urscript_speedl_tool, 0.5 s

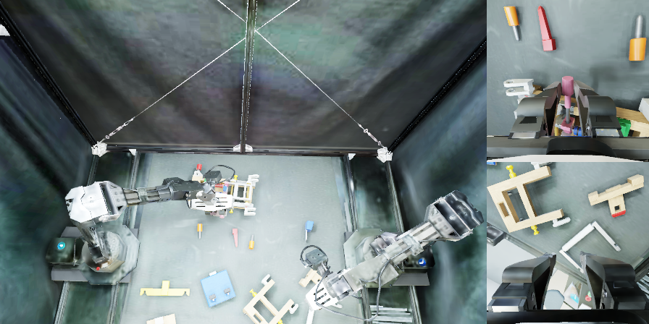R 251 1053 64, -17 98 -11, 87 20 45, 28. L -44 1175 358, 34 94 -5, -94 34 9, 14. Camera 1236, 3 90 44, 100 -3 0

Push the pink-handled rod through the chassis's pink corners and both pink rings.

speedl(in_tool([0.000, 0.000, 0.000, 0.00, 0.00, 0.00]), a=5) # right
rq_move(136) # right
speedl(in_tool([-0.021, -0.001, 0.000, 0.00, 0.00, 0.00]), a=5) # left
rq_move(255) # left
